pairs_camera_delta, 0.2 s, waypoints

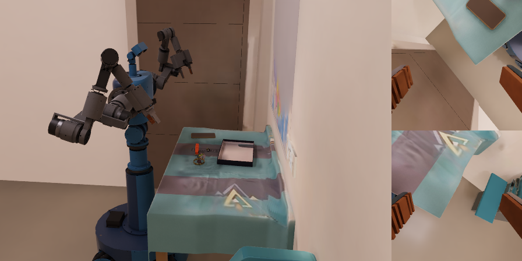R -166 -41 1383, 56 79 23, 39 -2 -92, 68. L -57 -373 2293, 34 89 30, -70 45 -55, 68. Camera 818, 0 -94 -34

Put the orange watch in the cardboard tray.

R: position x=+0 y=+0 z=+0 rotation rx=-0.1 ry=-0.2 rz=+0.0 | L: position x=+5 y=+1 z=-5 rotation rx=+0.8 ry=+0.2 rz=+0.4
